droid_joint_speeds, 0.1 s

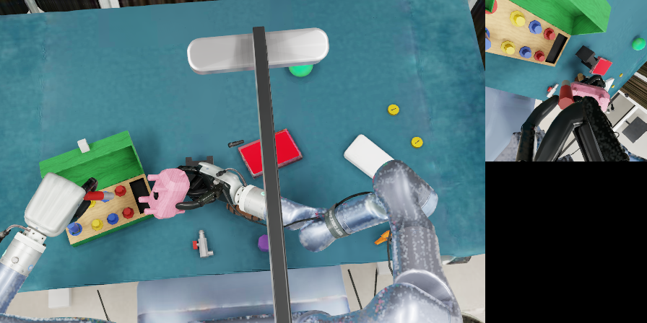R joints 64 -106 8 -77 -67 42 69, 328 134 140, -25 92 32, 87 35 -34, 60, tips -12 87 129, -24 136 147, -25 78 85, -39 80 71, -56 81 63. L joints -16 -67 2 -80 109 90 6, 326 296 191, 16 -65 -75, 65 -50 57, 18, tips 29 95 117, 54 115 139, 40 78 77, 54 79 64, 69 81 54. Camera -60 29 1331, 35 -3 -94, -9 -100 0

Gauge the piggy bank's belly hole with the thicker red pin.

[0.00, 0.00, 0.00, 0.00, 0.00, 0.00, 0.00, 0.86, 0.000, 0.000, 0.000, 0.000, 0.000, 0.000, 0.000, 0.000, 0.000, 0.000, 0.000, 0.000, 0.000, 0.000, 0.000, -0.11, 0.14, 0.06, 0.17, -0.10, -0.34, 0.12, 1.00, 0.000, 0.000, 0.000, 0.000, 0.000, 0.000, 0.000, 0.000, 0.000, 0.000, 0.000, 0.000, 0.000, 0.000, 0.000]
